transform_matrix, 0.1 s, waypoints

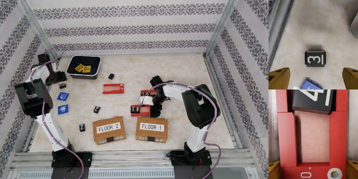R 279 -119 16, -2 34 -94, 100 6 0, 70. L 465 467 75, 38 14 -91, 35 -94 0, 63. Camera -167 -41 893, 56 2 -83, -1 -100 -3
right matrix: -0.053 0.998 -0.023 0.279 0.938 0.057 0.342 -0.119 0.343 -0.003 -0.939 0.016; gripper: 0.070
left matrix: 0.855 0.352 0.380 0.465 0.321 -0.936 0.144 0.467 0.406 -0.001 -0.914 0.075; gripper: 0.063

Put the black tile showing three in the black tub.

right matrix: -0.054 0.998 -0.022 0.279 0.938 0.058 0.342 -0.119 0.343 -0.002 -0.939 0.016; gripper: 0.061
left matrix: 0.872 0.344 0.349 0.457 0.319 -0.939 0.128 0.466 0.372 0.000 -0.928 0.065; gripper: 0.062
